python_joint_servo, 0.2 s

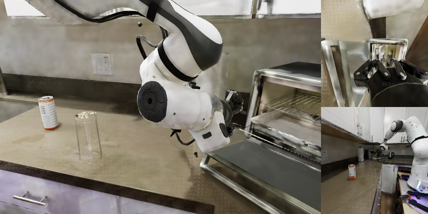R joints -24 27 -20 -105 134 152 -43, 607 -510 168, 86 -35 -37, 34 -16 93, 37. Camera -1 -548 426, 84 39 -37, 42 -91 0
arm.servo_j([-0.420, 0.478, -0.343, -1.825, 2.334, 2.645, -0.743])
arm.gripper.move(0.037)

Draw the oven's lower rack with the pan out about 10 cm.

arm.servo_j([-0.425, 0.484, -0.338, -1.820, 2.337, 2.644, -0.744])
arm.gripper.move(0.036)
